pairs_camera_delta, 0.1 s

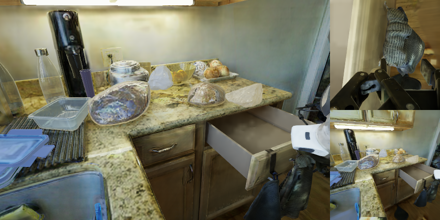R 476 174 586, 30 51 81, 45 67 -59, 54. Camera 334, -4 -91 -42

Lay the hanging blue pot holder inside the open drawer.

position x=-32 y=-12 z=-24 rotation rx=+0.0 ry=-2.5 rz=-5.0 grip=-1
